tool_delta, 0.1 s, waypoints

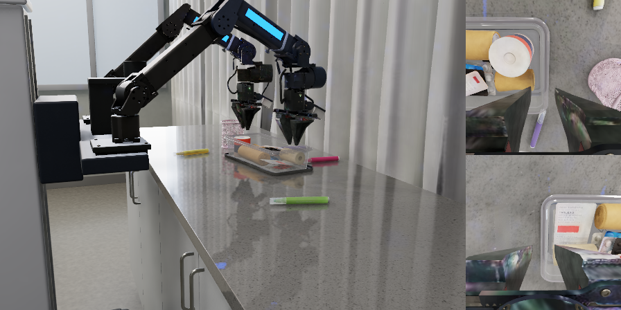R 168 216 1225, 1 100 0, -47 1 88, 30. L 42 211 1503, 1 100 0, -46 0 89, 30. Camera 311, 0 20 98, 100 0 0

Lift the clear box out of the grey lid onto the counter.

R500500499500500501499 L502499503499502498499
